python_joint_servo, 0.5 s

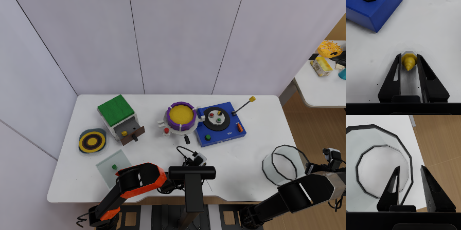R joints -75 87 -60 37 36 -47, 175 -561 126, 61 -18 -77, -31 -95 -2, 32. L joints -72 121 -50 -43 22 -10, 225 -115 21, 58 -63 -52, -72 -69 2, 23. Camera -81 49 943, 53 -2 -85, -1 -100 2
right.servo_j([-1.310, 1.511, -1.039, 0.649, 0.634, -0.826])
right.gripper.move(0.032)
left.servo_j([-1.256, 2.105, -0.880, -0.751, 0.382, -0.172])
left.gripper.move(0.023)

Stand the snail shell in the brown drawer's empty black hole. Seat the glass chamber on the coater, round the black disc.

right.servo_j([-1.307, 1.555, -1.040, 0.639, 0.653, -0.911])
right.gripper.move(0.031)
left.servo_j([-1.258, 2.056, -0.922, -0.656, 0.387, -0.175])
left.gripper.move(0.000)
